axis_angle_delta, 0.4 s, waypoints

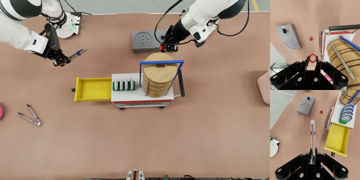R 414 -339 274, -14 34 -93, 92 39 0, 16. L 370 156 309, -3 -43 -90, 100 -3 -2, 32. Camera 829 27 933, -35 -2 -94, 0 100 -2

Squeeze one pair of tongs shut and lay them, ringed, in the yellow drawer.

right position: -0.5 2.2 0.6; rotation: -0.03 0.18 -0.98 2.2; gripper: 0.0
left position: -1.8 -7.3 2.3; rotation: -0.64 0.28 0.71 12.9; gripper: 0.0
